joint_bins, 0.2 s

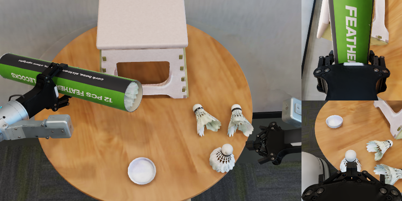R joints 52 53 -65 -67 37 -3 63, 472 -212 112, 14 78 -61, 99 -17 1, 0. L joints -43 52 62 -76 10 -11 -7, 610 214 152, 78 -52 -36, -47 -10 -87, 67. Camera 157 4 859, 50 1 -87, 1 -100 -1

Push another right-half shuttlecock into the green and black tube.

128 125 127 135 126 123 131 0 128 128 128 128 128 128 128 93
